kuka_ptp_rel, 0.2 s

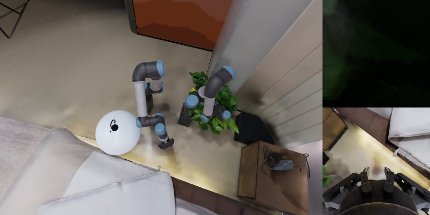R joints -155 -77 111 -142 -79 -12, 463 160 237, 20 30 -93, 64 -76 -11, 50. L joints -121 -77 153 -155 -91 146, 16 527 14, -9 -17 -98, -99 -4 9, 55. Camera 734 191 1629, -39 -13 -91, -31 95 0

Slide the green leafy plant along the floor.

R: GRIP(49.5)
L: PTP_REL {A1 -0.04, A2 -0.05, A3 -0.03, A4 0.10, A5 -0.01, A6 -0.04}
L: GRIP(54.8)
